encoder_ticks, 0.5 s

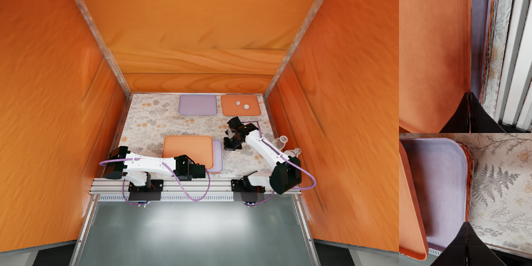R joints 27 73 56 -64 -14 24, 193 -172 120, 3 28 -96, 3 -96 -28, 0. L joints -89 84 59 -64 -23 3, 73 61 109, 37 -2 -93, -93 0 -37, 2. Camera -176 4 944, 50 -2 -86, 0 -100 2
2356,2874,2682,1321,1893,2323,0,1040,2998,2719,1325,1792,2077,2

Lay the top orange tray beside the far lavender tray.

2535,2944,2597,1510,1929,2520,0,1062,2927,2686,1289,1780,2112,0
